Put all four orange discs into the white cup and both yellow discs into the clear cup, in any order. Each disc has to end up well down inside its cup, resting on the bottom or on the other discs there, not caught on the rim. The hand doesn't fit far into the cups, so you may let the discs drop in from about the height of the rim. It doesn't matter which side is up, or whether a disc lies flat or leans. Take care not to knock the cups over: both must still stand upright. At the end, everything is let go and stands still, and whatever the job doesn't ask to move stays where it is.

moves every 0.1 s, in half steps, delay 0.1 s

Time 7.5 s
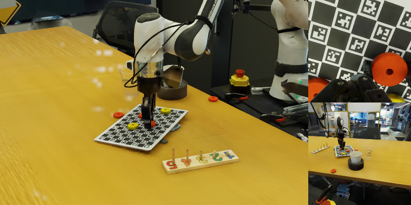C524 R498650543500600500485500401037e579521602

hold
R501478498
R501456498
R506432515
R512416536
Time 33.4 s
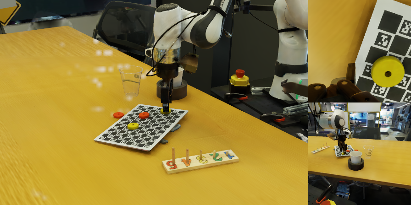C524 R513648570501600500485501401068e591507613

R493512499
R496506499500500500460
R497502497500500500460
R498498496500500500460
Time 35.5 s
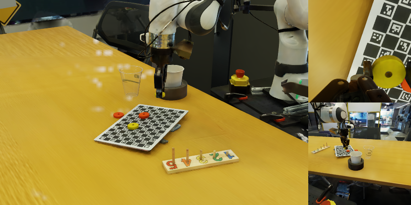C524 R507635575498600501483501401037e597503615

R468448574497498495490
R466454573497498495490
R463460573497496495490
R463462571495496493490
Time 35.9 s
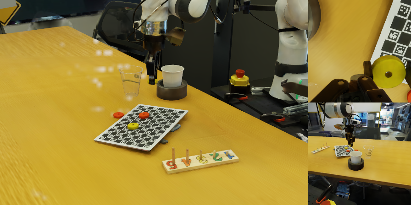C524 R500628586498600502483502402037e599502619

R460466571494496495490
R457470571494496495490
R456478570494498495490
R453484570494498495490
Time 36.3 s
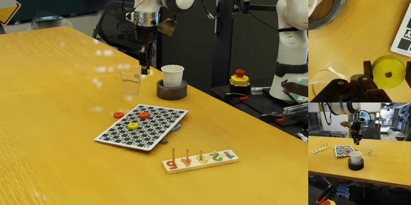C524 R493623598498600503483502402037e598502621

R450494568494496495490
R452500562494496495490
R463504545492496494490
R468508536492496494490
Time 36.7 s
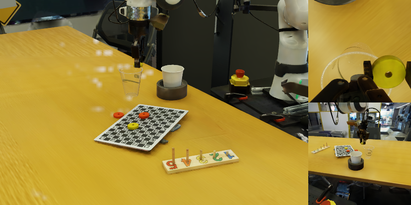C524 R487621610498600503483503402037e595503624

R473510527492496494490
R475510524494496495490
R478510521493496496490
R482508516493498496490
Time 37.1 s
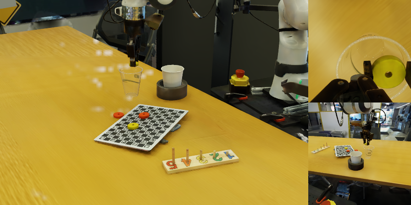C524 R483622616499600503483503402037e592505625

R486510511493498496490
R489512507493498496490
R491514505493496496490
R491516505493496496490
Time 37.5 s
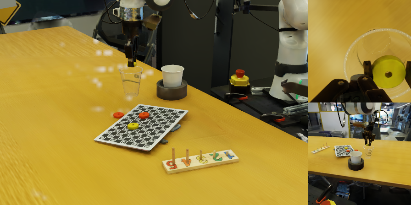C524 R481623618499600503483503402037e590507626

R489514504493496496490
R490510502493496496490
R493506499493496496490
R495504496491498498490
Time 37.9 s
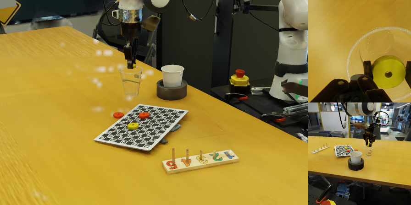C524 R480625619500600503483503401037e588508626

R497502495493498499490
R498500496493498499490
R497500497494498498490
hold
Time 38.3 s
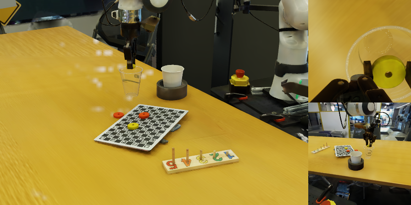C524 R480625619500600502483501401037e588508626

hold
R501502496
R502500494
R503498497
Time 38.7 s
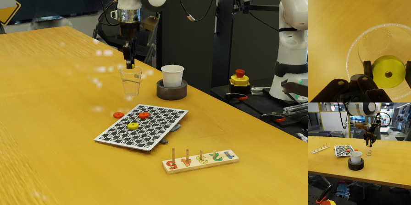C524 R479626619500600500484500401037e587508627

hold
hold
hold
hold
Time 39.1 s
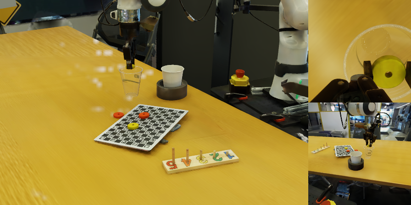C524 R479625619501600500484500401037e587508627

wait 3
R501500498500500500531
R501500498500500500531
R501500498500500500531
R503500500500500500524
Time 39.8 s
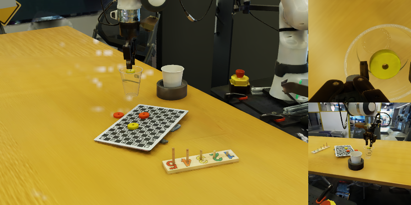C524 R479625619501600500484500401048e587508627

R502500501500500500515
R502500501500500500507
hold
hold
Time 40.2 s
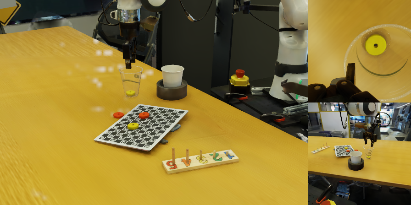C524 R479625619501600500484500401068e587508627

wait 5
R503488484
R504478467
R505476440
R506474420
R506482407
R507490403
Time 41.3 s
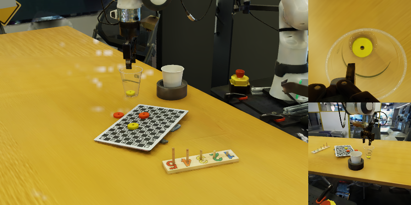C524 R480624611501600499485499401068e588508625

R506498404
R505502409
R501506413
R498512413
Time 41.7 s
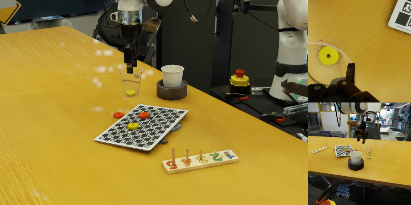C524 R482623596501600498485498401068e588508621

R496518414
R493522414
R491528413506502502500
R488530413506502502500
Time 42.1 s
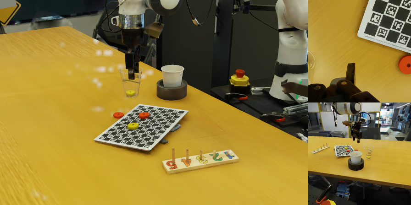C524 R484624583502600497485498401068e588509618

R486532413506502502500
R484532415507502504500
R484534415506502505500
R484536415506502505500
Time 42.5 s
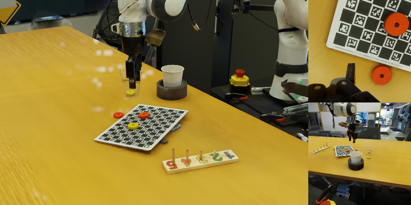C524 R486628570502600497485498401068e585512613

R483540414505502504500
R480542414506502505500
R480548417506500505500
R481548422506500505500
